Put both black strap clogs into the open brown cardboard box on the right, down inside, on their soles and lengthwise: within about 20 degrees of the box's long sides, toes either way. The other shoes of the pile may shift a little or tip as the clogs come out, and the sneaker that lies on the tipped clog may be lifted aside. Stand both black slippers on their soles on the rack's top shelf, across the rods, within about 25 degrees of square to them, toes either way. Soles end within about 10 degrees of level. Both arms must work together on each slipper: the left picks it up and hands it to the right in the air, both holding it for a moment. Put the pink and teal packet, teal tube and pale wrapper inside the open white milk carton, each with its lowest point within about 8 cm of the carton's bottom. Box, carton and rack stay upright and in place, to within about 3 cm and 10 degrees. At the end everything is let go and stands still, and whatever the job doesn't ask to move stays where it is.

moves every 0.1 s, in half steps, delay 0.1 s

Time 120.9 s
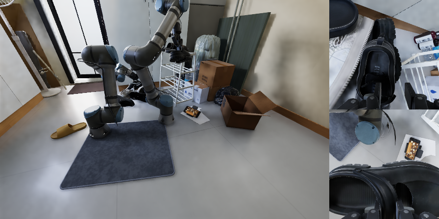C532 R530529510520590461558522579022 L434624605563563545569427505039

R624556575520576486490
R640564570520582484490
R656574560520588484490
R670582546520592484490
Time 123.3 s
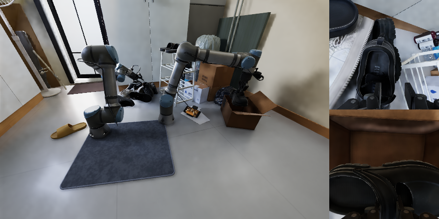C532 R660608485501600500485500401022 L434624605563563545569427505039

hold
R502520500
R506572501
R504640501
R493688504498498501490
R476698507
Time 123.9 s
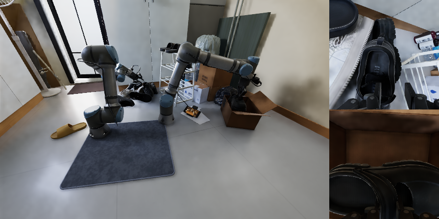C532 R661624485501600500484500401022 L434624605563563545569427505039

R467674509
R470618505
R485556505
R495516503
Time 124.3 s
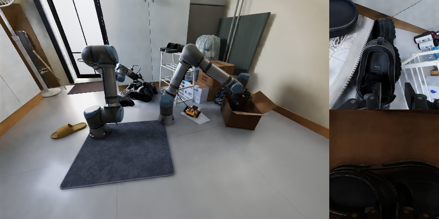C532 R656651486501600499485499401022 L434624605563563545569427505039

hold
hold
hold
R500500500500500502531
R500500500500500502531
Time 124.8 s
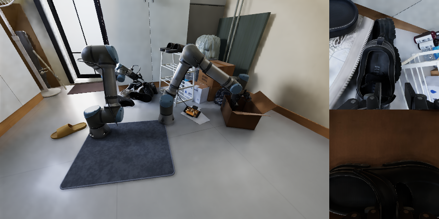C532 R656652486501600499485499401022 L434624605563563545569427505039

R500500500500500500531
R498500500500500500522
R498500500500500500510
hold
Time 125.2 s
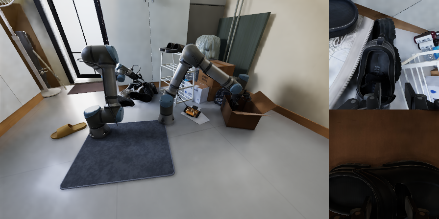C532 R656653486500600499485499401053 L434624605563563545569427505039

hold
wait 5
R500474500
R500450502
R500410502
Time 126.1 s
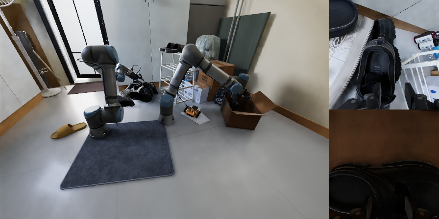C532 R656650486500600499485499401052 L434624605563563545569427505039

R500392502
R500376500
R498376501
R483384521497492503500
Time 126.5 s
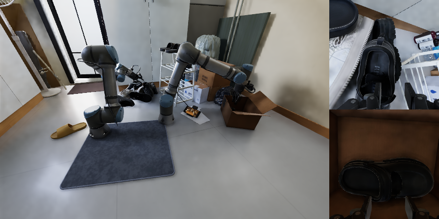C532 R656633486500600499485499401052 L434624605563563545569427505039

R469390542494486507500
R452404563491478510500
R445408567489476512500
R434416571489474512500
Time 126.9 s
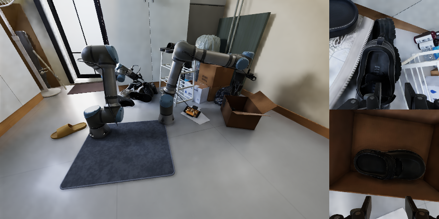C532 R652613492497600496492496400052 L434624605563563545569427505039

R432418570487474511500
R427420567487472511500
R424420562487472513500
R418422559487470513500
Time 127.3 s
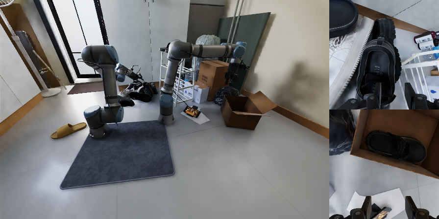C532 R638596505491599486512487402052 L434624605563563545569427505039

R417424556487472511500
R412424551485470511500
R411422545485470511500
R408422540483468510500
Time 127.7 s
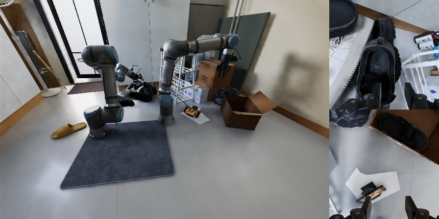C532 R622581515487596475531480407052 L434624605563563545569427505039

R407422536485468511500
R404422531483468510500
R403422526483468510500
R403422520483468510500
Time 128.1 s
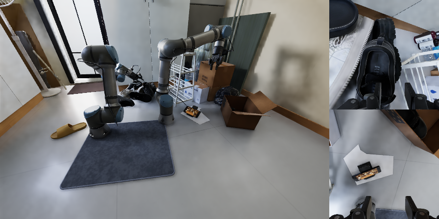C532 R606567521487592463550474418052 L434624605563563545569427505039

R402422514483468510500
R402420507483466510500
R401420503482466508500
R402420495482466508500
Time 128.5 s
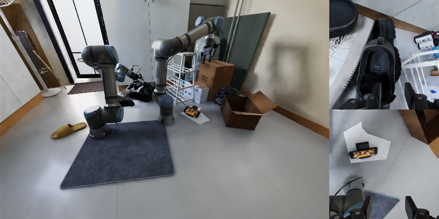C532 R590554523490587452565470431052 L434624605563563545569427505039

R403420491482466508500
R407422484482464508500
R410424481482464508500
R430440481485472505500
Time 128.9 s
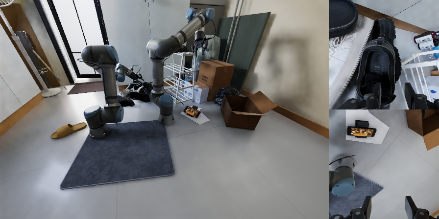C532 R571538521498580440582466453052 L434624605563563545569427505039

R448454486489478504500
R475478492494490501500
R488490497
hold
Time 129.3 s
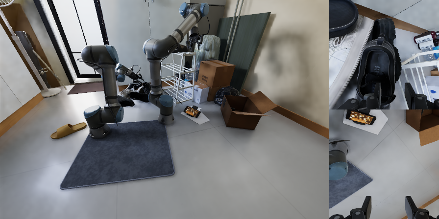C532 R562530519505576435587465466052 L434624605563563545569427505039

hold
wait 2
L518520519
L565564556497498505500
L611608588494498507500
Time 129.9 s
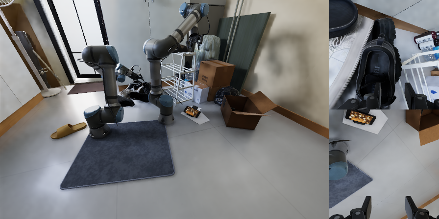C532 R562530519505576435587465465052 L435624605563563545569427505039

L611606578494498507500
L563560540
L518516510
hold
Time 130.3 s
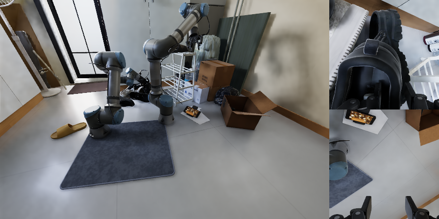C532 R562530519505576435587465466052 L452641618561567543571430508039

hold
hold
L500498500500498500462
L500498500500498500462
L500500500500500500462
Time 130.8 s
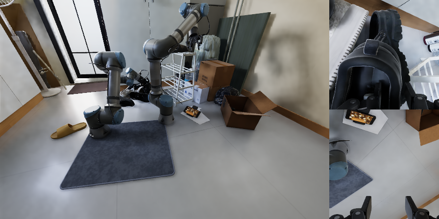C532 R562530519505576435587465465052 L452641618560567544571430509032

L500500498500502500476
L500502498500500500485
L500500500500498500485
L500500500500498500486
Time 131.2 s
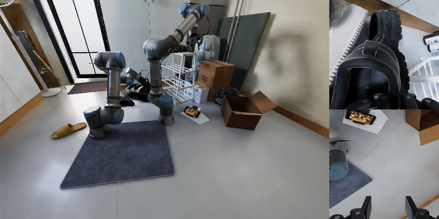C532 R562530519505576435587465465052 L452641618560567544571430508015

hold
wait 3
L496480509508496502490
L492460517513492505490
L486426525519486507490
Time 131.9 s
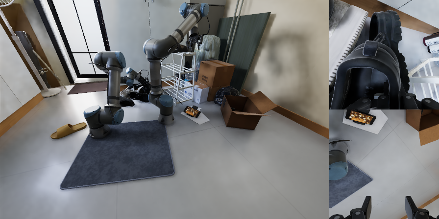C532 R562530519505576435587465465052 L452639619559566546571430508015

L485410527521484507490
L489390520510488502490
L496384509499492498490
L502376499489494495490
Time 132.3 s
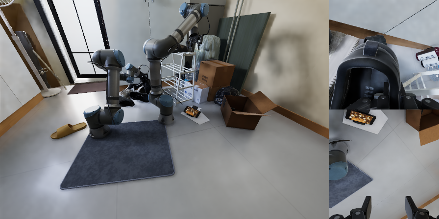C532 R562530519505576435587465465052 L450626622553563557573432507015

L505380495488492497490
L529390480483486502490
L551402467478482505490
L557424458479482509490
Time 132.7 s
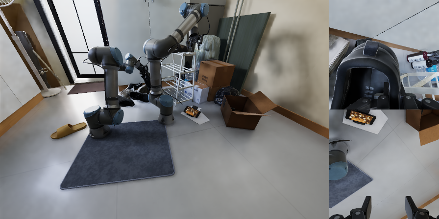C532 R562530519505576435587465465052 L453603620550568553572433519015

L547440460484486508490
L526468475490492506490
L511482490
L500496502
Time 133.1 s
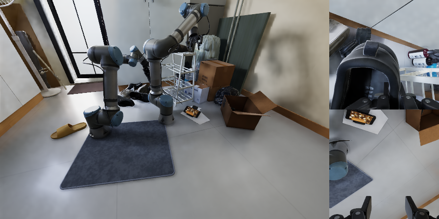C532 R562530519505576435587465465052 L460594614543576550573439531015

hold
hold
L516524492493498504490
L558588456475498519490
L608668400454498538490
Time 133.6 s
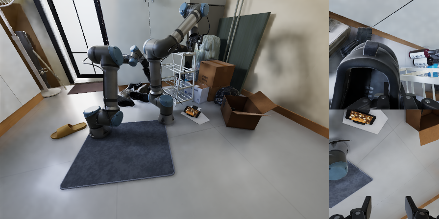C532 R562530519505576435587465465052 L460594614542576549573439532014

L631716346443500558490
L586646387463502543490
L568628378470506546490
L551610381476508548490
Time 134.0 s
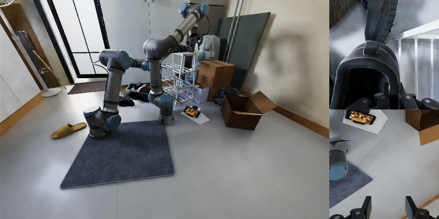C532 R562530519505576435587465465052 L480626591516596523586475545014

L555610371476508550490
L520548441490504524490
L506512485497500505490
hold
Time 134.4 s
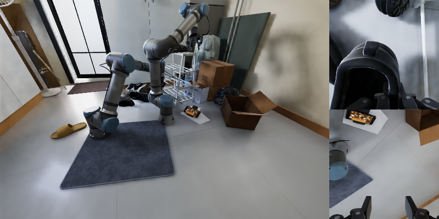C532 R562530519505576435587465465052 L487641574494599512590500543014

hold
hold
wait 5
L500540502
L501614502
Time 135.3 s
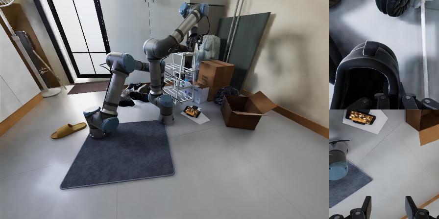C532 R562530519505576435587465465052 L487641574494599512590500543014

L499644498
L499596496
L499528498
hold
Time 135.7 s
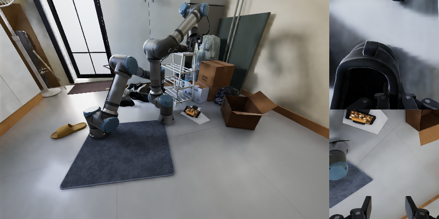C532 R562530519505576435587465465052 L487660574494599512590500543014

hold
hold
L500502498500500498527
L500502498500500498527
L500502498500500498527
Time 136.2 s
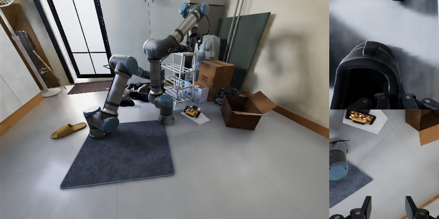C532 R562530519505576435587465465052 L487660574494599512590500543018

L500498500500500500518
L500498500500500500506
hold
hold
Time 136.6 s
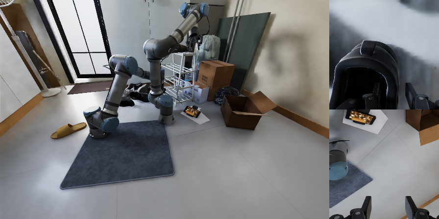C532 R562530519505576435587465465052 L487660574494599512590500543041

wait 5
L501476496
L502452492
L505414489
L509394490
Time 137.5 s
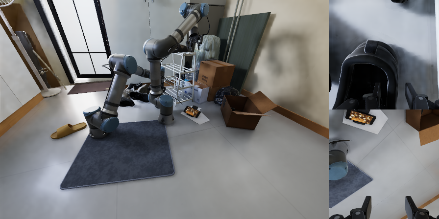C532 R562530519505576435587465465052 L487656574495599512590500543041

L500398508512502493540
L489416528522504485540
L474442541532506479540
L469452542534506479537
